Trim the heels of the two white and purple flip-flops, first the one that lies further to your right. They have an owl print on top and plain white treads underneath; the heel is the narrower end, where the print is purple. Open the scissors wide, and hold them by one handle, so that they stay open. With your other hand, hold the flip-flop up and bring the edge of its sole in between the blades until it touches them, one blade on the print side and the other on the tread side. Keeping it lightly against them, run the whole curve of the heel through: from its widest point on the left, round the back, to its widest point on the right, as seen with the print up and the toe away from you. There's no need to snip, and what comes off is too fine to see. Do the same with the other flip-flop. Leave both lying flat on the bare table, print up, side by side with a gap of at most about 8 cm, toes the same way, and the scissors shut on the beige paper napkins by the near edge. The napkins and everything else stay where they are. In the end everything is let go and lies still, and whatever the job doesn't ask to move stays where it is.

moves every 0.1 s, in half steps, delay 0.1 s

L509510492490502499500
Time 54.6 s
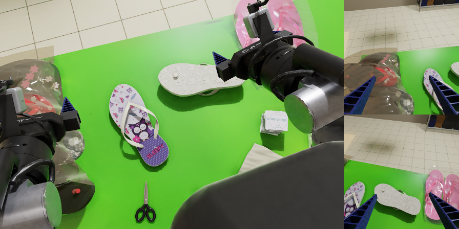C573 R540661342461558571587499549104e586656247 L437660306483556581598504518103e461657203

L516518482478502498500
L534534462461504497500e444484534
L551552446449506496500e436478540
L561562439451510498500
L567566434454510495500
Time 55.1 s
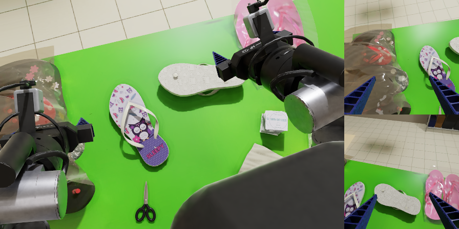C573 R540661342461558571587499549104e586656247 L447671294488582556599506513103e449652209

L567570428456508495460e343414511
L557576417454508501460e385420525
L565578419457510498460
L568576424458510494460
L566576421460508495464e504494528
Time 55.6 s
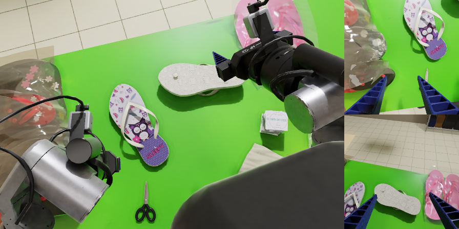C573 R540661342461558571587499549104e586656247 L466691274497598520600502504045e432642214

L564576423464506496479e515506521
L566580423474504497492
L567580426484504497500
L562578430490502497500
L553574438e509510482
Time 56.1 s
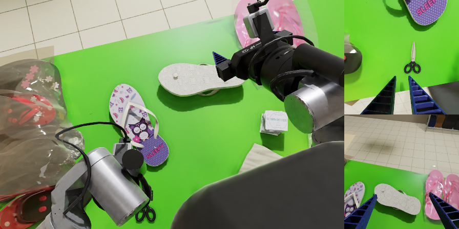C573 R540661342461558571587499549104e586656247 L483711256500600501600500501025e437645215

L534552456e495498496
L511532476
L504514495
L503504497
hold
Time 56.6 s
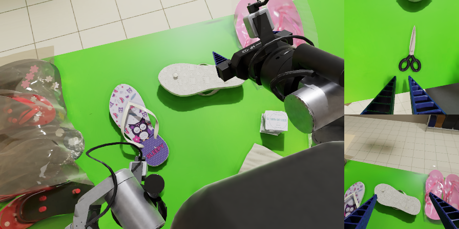C573 R540661342461558571587499549104e586656247 L488719250500600500600500501025e438646213

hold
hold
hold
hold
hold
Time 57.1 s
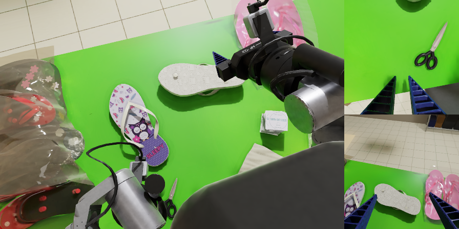C573 R540661342461558571587499549104e586656247 L488719250500600500600500501025e437645214

Le484484518
Le470468539
L496500501e467460549
L496500501e471458550
L496500501e477456552
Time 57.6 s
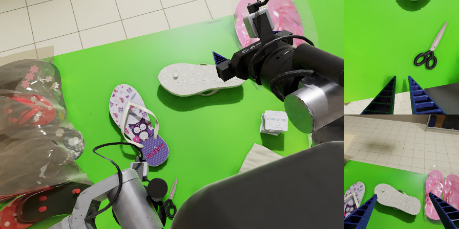C573 R540661342461558571587499549104e586656247 L488719250500600499600500502025e433639222

L497498503e481454553
L498498501e486452554
L496500501e491452554
L496500501e496452551
L495498503
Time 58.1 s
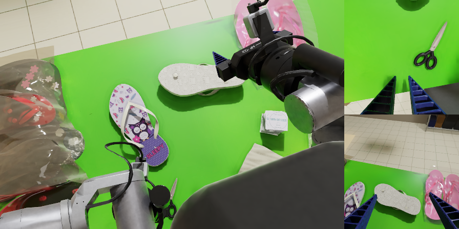C573 R540661342461558571587499549104e586656247 L488719250500600500600500501025e429629234

L495498503
hold
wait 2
L508502500500506500500
L516504503500510500500
L534510506500520500500
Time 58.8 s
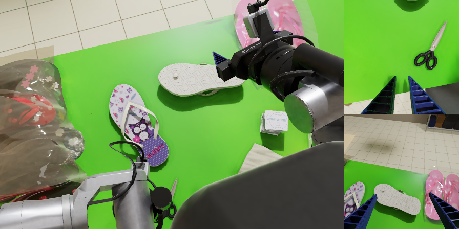C573 R540661342461558571587499549104e586656247 L490719250500600500600500497025e432627239

L543514508502528501500
L547516509502532501500
L545518511500532500500
L535518510500524500500
L526518505502516501500
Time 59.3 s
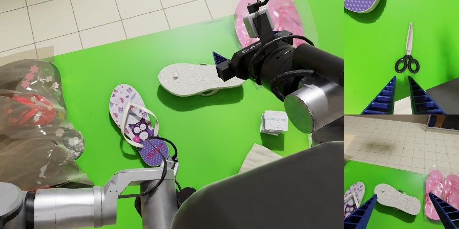C573 R540661342461558571587499549104e586656247 L501724252500600500595500470025e441630244

L512520503501508502500
L504522501
L499522502
L501518498
L502512499
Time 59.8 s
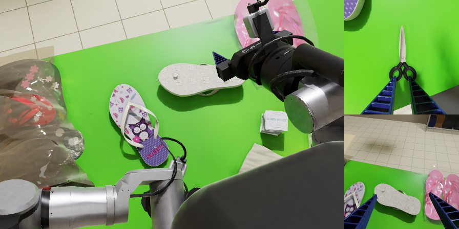C573 R540661342461558571587499549104e586656247 L502728253499600501595501468025e445632245

L502508499
L502504499499500498512
L502502501501500498512
L500500500500500500508
hold
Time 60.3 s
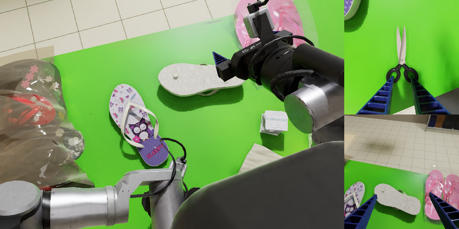C573 R540661342461558571587499549104e586656247 L502729253500600501595500468034e445633245

hold
hold
L498500499500490500516
L498500501500480500516
L493500504500450500523
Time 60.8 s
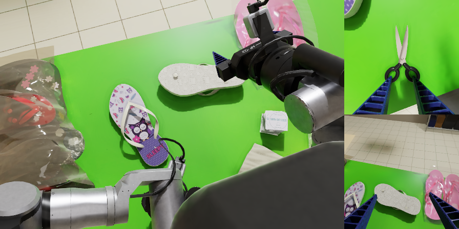C573 R540661342461558571587499549104e586656247 L502729252500600500597500475048e444634243

L489500509500420500516
L487500511500402500523
L487500511500392500516
L485502508500390500509
L485502508500390500500
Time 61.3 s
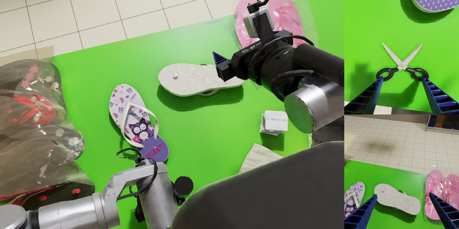C573 R540661342461558571587499549104e586656247 L499729256499600500577500563075e441639233

L483502508500390500500
L483502508500388500500
L486502504498388499500
L489502503499390498500
L496502501501390498500
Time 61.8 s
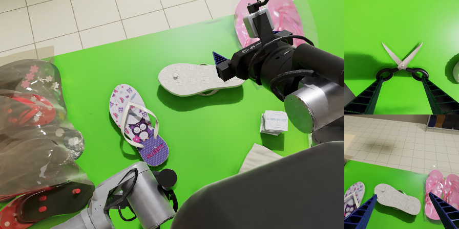C573 R540661342461558571587499549104e586656247 L495729258500600500481500598075e443647219

L499502498500390500500
L502502494498398499500
L502502494498406499500
L500492494498434499496
L502484494498462499500
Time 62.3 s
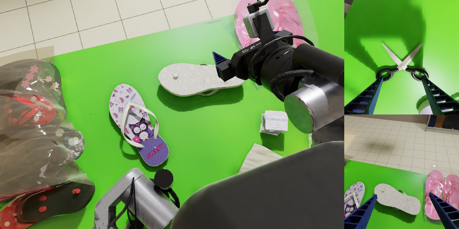C573 R540661342461558571587499549104e586656247 L495728257500600499412500548075e450653208

L499468502502484501500
L502456501e483492514
L499464502e478490519
L498476506
L499490502
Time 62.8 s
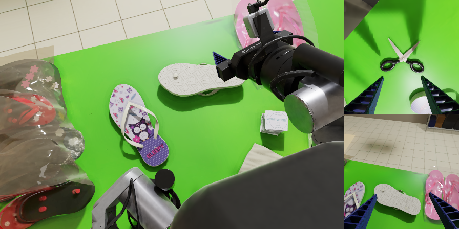C573 R540661342461558571587499549104e586656248 L495720258500600500409500542073e450653208

hold
hold
hold
R498512501497492489500
R495526503494486477500
R486554504487470459500e546472584
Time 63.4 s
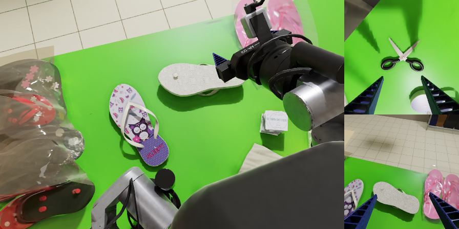C573 R539663342462563568584493553104e587654254 L495720258500600500409500542073e450653209

R481580507479458444500e547458611
R482598511476448439500
R476606510472442440500
R483604510469442447500
R483596510470442454500
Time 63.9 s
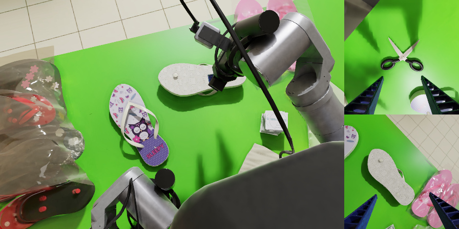C573 R533688343477591534537476590104e588644277 L495720258500600500409500542073e449653209

R491580510471446463500e454438578
R492564506470448468500e445436569
R504542507478462475500
R499526502482474484500
R500514500490486493500
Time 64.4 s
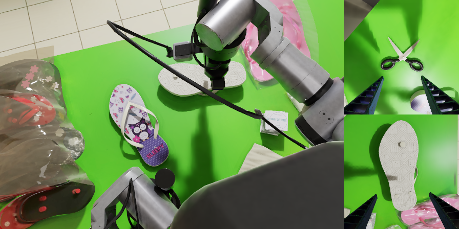C573 R532703344494600505492495600104e577632291 L495720258500600500409500542073e449653209

hold
hold
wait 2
R498512499
R500522500
R502544501499500502500
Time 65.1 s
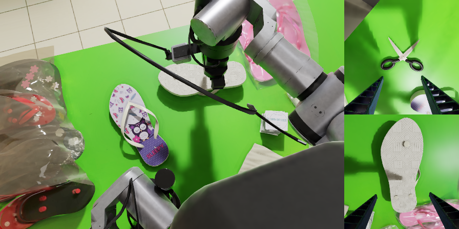C573 R531706345494600504490496599104e573630292 L495720258500600500409500542073e449653209

R504564501
R507568498
R506564500e485496502
R506548502e488490505
R511534505
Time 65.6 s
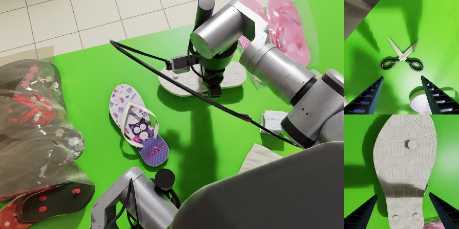C573 R532721345493600503490496599104e570631291 L495720258500600500409500542073e449653209

R503520503
R500510500
R499502502500500500460
R500500500500500500460
R498500501499500502460
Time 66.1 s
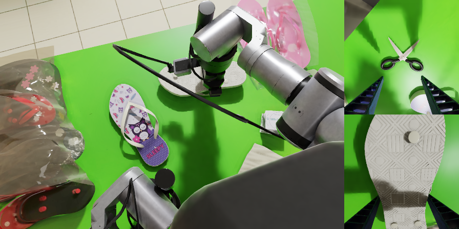C573 R532724345494600503491496599072e567630292 L495720258500600500409500542073e449653209

R500500500500500500460
R500500500500500500460
R500500500500500500460
R500500500500500500460
hold
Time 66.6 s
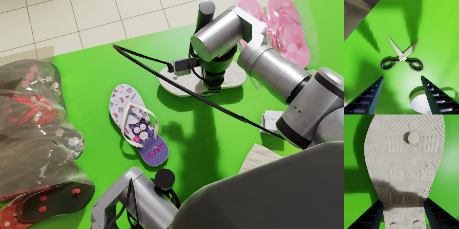C573 R532724345493600503490496599069e569630292 L495720258500600500409500542073e449653209

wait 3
R500488500
R500478500
R495456488494504507490
R486438471488506513490 Le486492513
R466438444478512527490 Le481490515
R449444417466516538490
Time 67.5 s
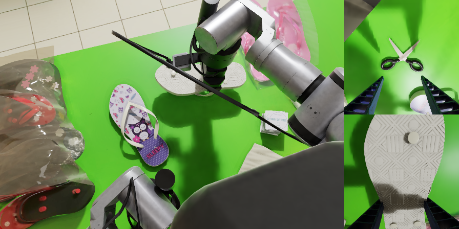C573 R527713338482598493495506600069e576632291 L495720258500600500409500541073e447652209

R449448404459518542490e548516487 L502494501502500494500
R447448403456518544490e543520481 L502488501503500488500
R456442406455516541490 L492464506508498471500e435470465
R456432406453516541490 L487440511513498454500e410452438
R457420413455514541490 L466418525519496443500
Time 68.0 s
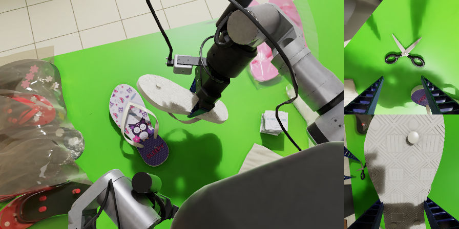C573 R513697311443573462500546589069e585638286 L494713259521598505411517542073e437646204

R462414416455512541490 L460406532521494435500
R465414419456510537490e523524465 L442410542520492439531
R480454453475504520490e521508485 L457452527510494465531
R482458453479502517490 L453456532509494467519
R485464466482502513490 L475460520508498471505
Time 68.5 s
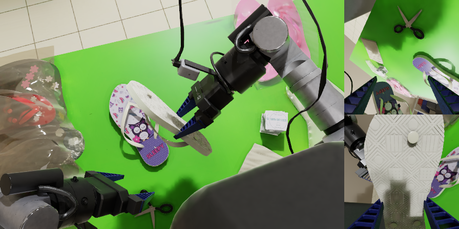C573 R504678293423538448489572569069e589644278 L487691266566573518429553547101e422633190

R481474463486502513490 L453456539511492463500
R470468454483502516490 L459422549516496438500
R475480464487502511490e506508485 L448428564514492435500
R487494486e514496502 L465434565515494434500
R499504496 L487446559514496437500
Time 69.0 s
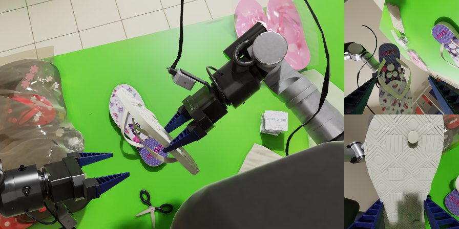C573 R498673285420525446483577561069e590647273 L477672280593523528465576554101e427638197

L501458552512496443500
L508476536508498459500
L508490523505498474500
L505496512503498488500
L503500505
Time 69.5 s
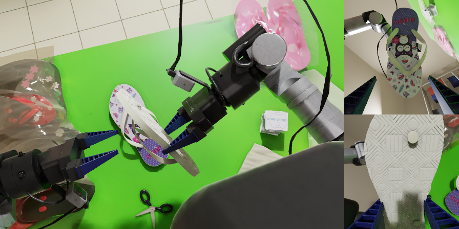C573 R499673285420526446483577561069e590646273 L479667287596495529486579559101e434644210

hold
hold
L508500507
L517498513498502499500
L539494522
L556494529
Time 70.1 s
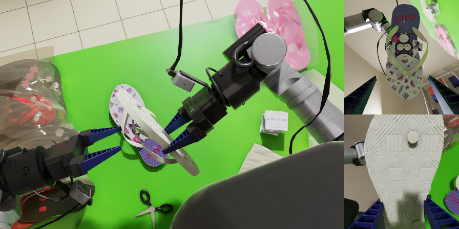C573 R499673285420526446484578561069e591646273 L482666290596495529486580558101e436645211

L562496522
L560500517499502502500
L549504512e509506505
L536502506
L522502504
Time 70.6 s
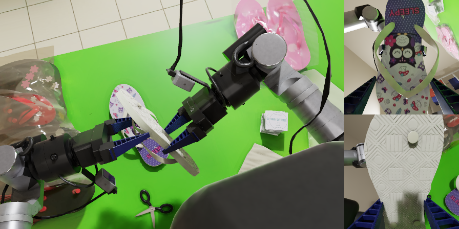C573 R499673285420526446484577561069e591646273 L495665295596496528486580558101e440647213

L514502502
L508502500500502500460
L504502499500502500460
L502502499500500500460
L502502499500500500460
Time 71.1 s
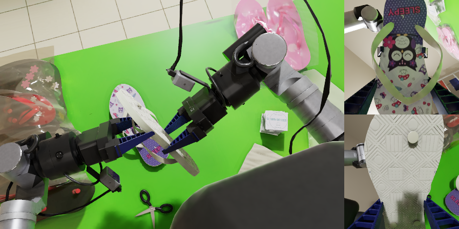C573 R499673285420525446483577561069e591646273 L497665295596496528486580559090e440647213

L502502499500500500460
L502502499500500500460
hold
L502502499
L502502499
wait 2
R500498500500500500535
R500498500500500500535
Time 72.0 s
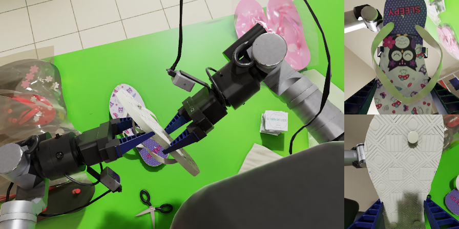C573 R499673285420526446484577561075e591646273 L497665295596496528486580559090e440648213

R500500500500500500528
R500500500500500500508
hold
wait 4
R507498504
R512496510
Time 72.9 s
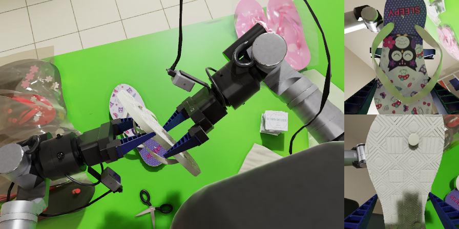C573 R499673285420526446483577561102e592646274 L497666295596496528486580559090e440647214

R535490525 L483502510492498498490
R552484538502500501500 L466504517486494498490
R552504530516502496500 L439506545472488496490
R544524513529504494500e558488488 L418510566460482495490
R525558472540504493500e564506452 L420512589452478492490
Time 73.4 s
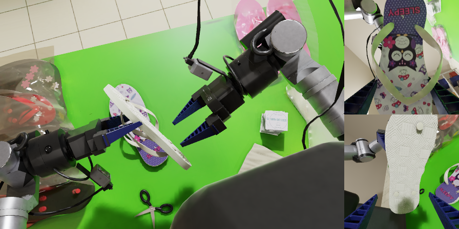C573 R509673292419533451486570570102e598644272 L485667303593499536485590540090e438644218

R510584438545502490500 L432514605447474489490
R498590414540500491460 L462514618444470484490
R491590410538498490460 L481518622443468479490
R484588404536496490460 L509518619441466475490
R480586403534496491475 L522518619439462472490
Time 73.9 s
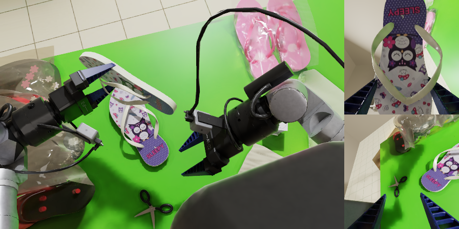C573 R509698274424558470493538592056e608648252 L475672334579510560500598483090e438639230

R476584403534496489488 L536514592445462467490
R473586405537496486500e479516398 L538514571447460466490
R470570423535494485500e466514409 L531512536464472475490
R471558435531492486500 L523504513479484486490
R478534462521496492500 L505506504489492495490
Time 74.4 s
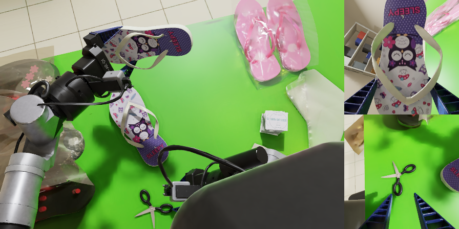C573 R503719256434575492492503600044e605652232 L481675350562520576535579450090e440640233

R489518474508498494500 L504500499
R496508493
R498502493
hold
hold
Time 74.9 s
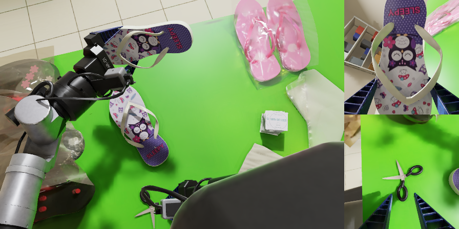C573 R501721253436577494491500600044e602653227 L482676350562521576535579450090e440639232

hold
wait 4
R498508499
R498516499
R496524501
R494528500
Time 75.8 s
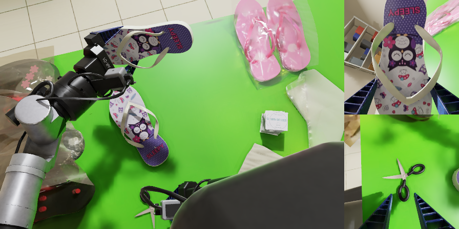C573 R501725252436577494491500600044e601653227 L482676350562521576535579450090e440639232

R496524499e503502520
R498518501e506502523
R501510502
R501504502
R501502502500500500460
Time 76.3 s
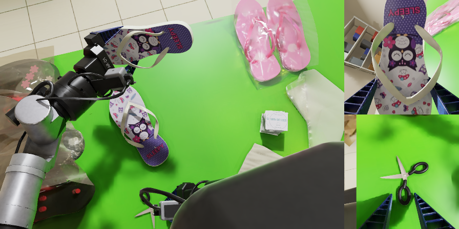C573 R501728252436577494491500600044e601653229 L482676350562521576535579450090e440639232

R501502502500500500460
R501502502500500500471
R501502502502500501479
R501500502502500501479
R502500501500500500479
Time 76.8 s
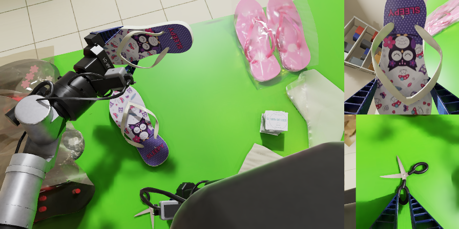C573 R500728252436577494491500600021e601653229 L482676350562521576535579450090e440639232

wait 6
R501490502
R501480502
R496450515494510505490
R495428526489520509490
R491422560479540521490
